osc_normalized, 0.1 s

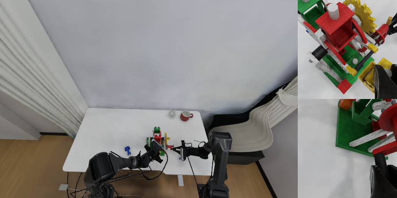R 296 -164 86, 30 77 -56, 86 3 50, 12. L 243 -16 210, 53 -46 -71, -69 -73 -4, 11. Camera -63 62 1103, 66 -1 -75, 1 -100 2

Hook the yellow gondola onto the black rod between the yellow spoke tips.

[0.000, 0.000, 0.000, 0.000, 0.000, 0.000, 1.00, 0.006, 0.000, -0.002, 0.000, 0.000, 0.000, 1.00]
